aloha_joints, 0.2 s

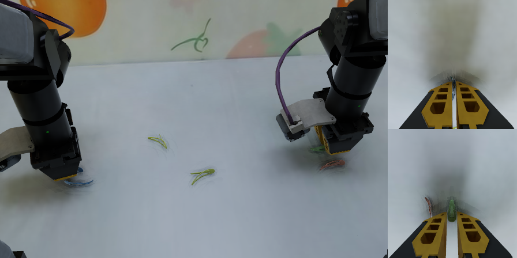R joints 0 101 55 -45 0 -98, 280 -229 18, -2 0 -100, 99 15 -2, 13. L joints -2 100 52 -46 0 -107, 258 220 13, -7 1 -100, 96 26 -6, 2. Camera -113 36 530, 65 -5 -76, -7 -100 0
[-0.038, 1.737, 0.909, -0.809, -0.003, -1.867, 0.02, 0.007, 1.758, 0.961, -0.786, -0.001, -1.719, 0.14]

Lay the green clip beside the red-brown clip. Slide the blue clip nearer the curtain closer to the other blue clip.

[-0.043, 1.720, 0.905, -0.768, -0.003, -1.883, 0.00, 0.005, 1.762, 0.956, -0.769, 0.002, -1.714, 0.10]
